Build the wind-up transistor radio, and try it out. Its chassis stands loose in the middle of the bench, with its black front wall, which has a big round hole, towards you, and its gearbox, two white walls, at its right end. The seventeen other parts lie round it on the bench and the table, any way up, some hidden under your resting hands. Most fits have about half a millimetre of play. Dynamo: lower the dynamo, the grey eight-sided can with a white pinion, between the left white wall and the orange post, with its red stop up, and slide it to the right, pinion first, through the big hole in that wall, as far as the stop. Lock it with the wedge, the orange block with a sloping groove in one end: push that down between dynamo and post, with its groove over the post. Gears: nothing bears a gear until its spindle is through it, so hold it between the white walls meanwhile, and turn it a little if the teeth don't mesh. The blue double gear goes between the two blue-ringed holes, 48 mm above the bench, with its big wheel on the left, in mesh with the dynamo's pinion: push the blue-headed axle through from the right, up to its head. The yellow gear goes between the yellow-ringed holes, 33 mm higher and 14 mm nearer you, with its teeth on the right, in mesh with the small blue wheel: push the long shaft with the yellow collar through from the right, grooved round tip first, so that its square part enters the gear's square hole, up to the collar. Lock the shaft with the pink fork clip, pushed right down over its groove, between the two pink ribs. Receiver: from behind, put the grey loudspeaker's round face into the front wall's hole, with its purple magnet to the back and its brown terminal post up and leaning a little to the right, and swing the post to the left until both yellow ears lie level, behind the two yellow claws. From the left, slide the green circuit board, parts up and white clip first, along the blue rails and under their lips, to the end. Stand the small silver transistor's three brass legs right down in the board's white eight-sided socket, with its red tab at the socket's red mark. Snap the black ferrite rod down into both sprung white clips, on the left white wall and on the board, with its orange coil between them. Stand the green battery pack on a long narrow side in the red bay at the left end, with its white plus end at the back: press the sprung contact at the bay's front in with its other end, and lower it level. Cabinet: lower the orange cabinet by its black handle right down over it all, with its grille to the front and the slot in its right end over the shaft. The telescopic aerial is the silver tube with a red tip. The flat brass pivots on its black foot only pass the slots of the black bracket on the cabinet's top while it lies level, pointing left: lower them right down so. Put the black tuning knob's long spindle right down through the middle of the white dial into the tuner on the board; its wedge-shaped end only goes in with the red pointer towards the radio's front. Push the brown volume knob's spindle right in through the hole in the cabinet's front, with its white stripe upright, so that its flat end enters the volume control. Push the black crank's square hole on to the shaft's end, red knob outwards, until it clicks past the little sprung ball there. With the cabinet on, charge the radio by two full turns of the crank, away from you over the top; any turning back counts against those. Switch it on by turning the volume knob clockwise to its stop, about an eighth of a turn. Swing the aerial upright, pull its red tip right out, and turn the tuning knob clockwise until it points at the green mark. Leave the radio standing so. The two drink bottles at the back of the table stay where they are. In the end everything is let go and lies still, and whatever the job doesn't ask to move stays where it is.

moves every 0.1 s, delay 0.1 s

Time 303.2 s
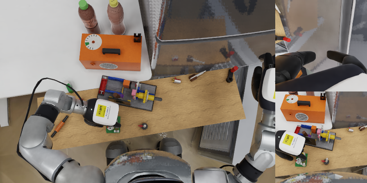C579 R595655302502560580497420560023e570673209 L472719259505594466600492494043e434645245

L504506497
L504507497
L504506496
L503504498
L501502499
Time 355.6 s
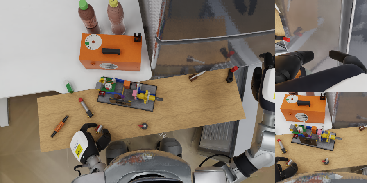C579 R595655302502560580496420560032e566677216 L462723257537570561411508545021e444661189

L500502501
L500501501500500500482
L500501500500500501482
L500501500500500500490
L500501500500500500490
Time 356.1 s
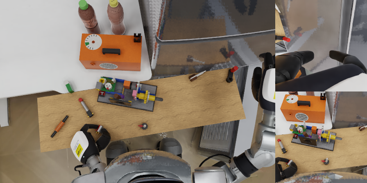C579 R595655302502560580496420560033e566677216 L462723258537570561411508545016e444661189

L499501500500500500490
hold
hold
hold
hold
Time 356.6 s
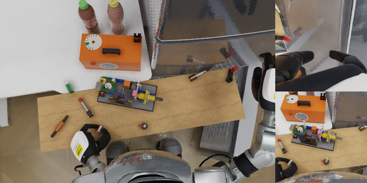C579 R595655302502560580496420560033e566677216 L462723258537570561411508545016e443661189

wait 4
L500497499
L500494499
L500488499
L501482501
L493471507501501500490
L485463512502502500490
L475470518503504500490
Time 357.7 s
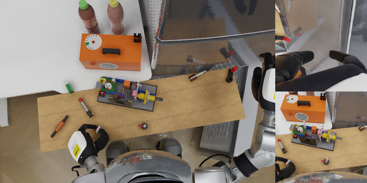C579 R595655302502560580496420560033e566677216 L459716258537572559412506547016e440656189

L470482522504505499490
L468489525504505499490
L465492527505505500490
L463493528505505500490
L469494524505504500490
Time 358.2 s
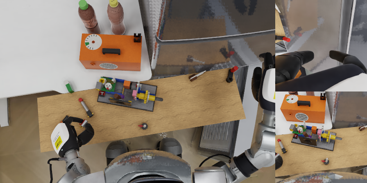C579 R595655302502560580496420560033e566677216 L445714264542572555417506556016e432645192

L468493525505504500490
L466494526505504501490
L468493523505504501490
L467493523505504501490
L465492525505505502490
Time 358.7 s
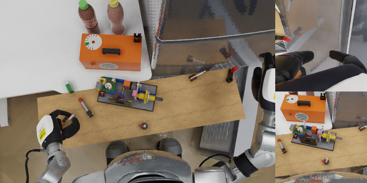C579 R595655302502560580496420560033e566677216 L433715270547571553422506562016e429642196

L461492528506505503490
L461492527505506503490
L463493524505505502490
L464495521504505502490
L467497518504504502490
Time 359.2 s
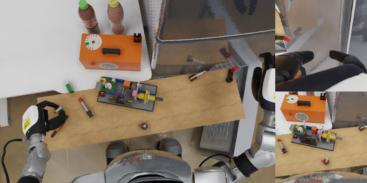C579 R595655302502560580496420560033e566677216 L419715278550570550428502569016e428645201

L469497516504503502490
L478496511503501502490
L480496510503500502490
L482495512504500501490
L483493512504500501490
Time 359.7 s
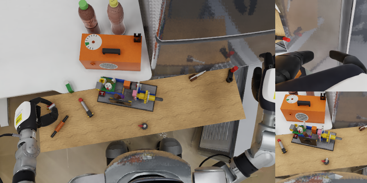C579 R595655302502560580496420560033e566677216 L412718281552571548432501573016e429651206

L486495509504499501490
L489496508504499501490
L489496510505498500490
L489494509504498501490
L491494508504498500490
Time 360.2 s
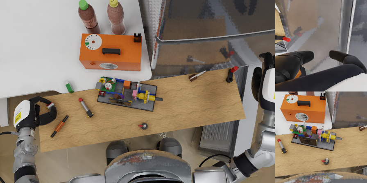C579 R595655302502560580496420560033e566677216 L411722282552572546433501574016e430656210

L492494509504498500490
L492494509505498500490
L491492509505498501490
L492491508504498501490
L492491507504497500490
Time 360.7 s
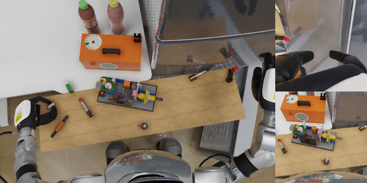C579 R595655302502560580496420560033e566677216 L411723282553571546434500575016e431658211

L492491507504497500490
L492491507503497500490
L492491506503497500490
L493491506503497500490
L494491506503498500490
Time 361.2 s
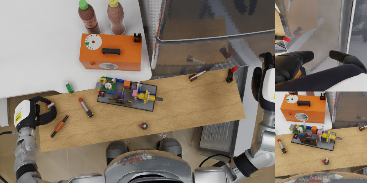C579 R595655302502560580496420560033e566677216 L410723283552571548433499574016e431658212

L496493505503499500490
L498495503
L498496502
L500498502
hold
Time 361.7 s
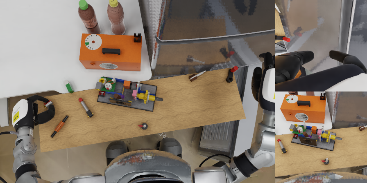C579 R595655302502560580496420560033e566677216 L409721284551570550432498573016e431658212

hold
hold
hold
L501503500
L501506499499499500490
L501508499
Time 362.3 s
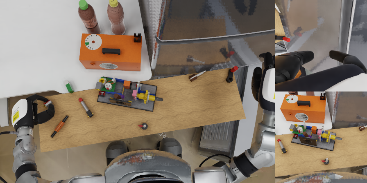C579 R595655302502560580496420560033e566677216 L408721284551569551431497573016e431658212

L501509498
L502510497
L502509496
L502507497
L502505498
